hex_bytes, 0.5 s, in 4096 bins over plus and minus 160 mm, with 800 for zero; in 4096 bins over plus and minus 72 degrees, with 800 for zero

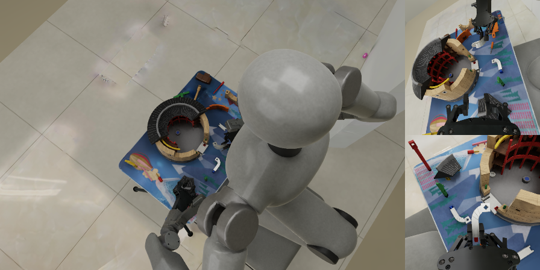R 94 1336 378, -68 64 -36, -42 7 90, 12. L -52 1246 191, 28 54 79, 71 45 -55, 27. Camera 1431, 0 95 30, 100 0 0

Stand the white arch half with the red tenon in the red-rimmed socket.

AFB6878E09DE961632FFF8F87B09C6705963B90A1E
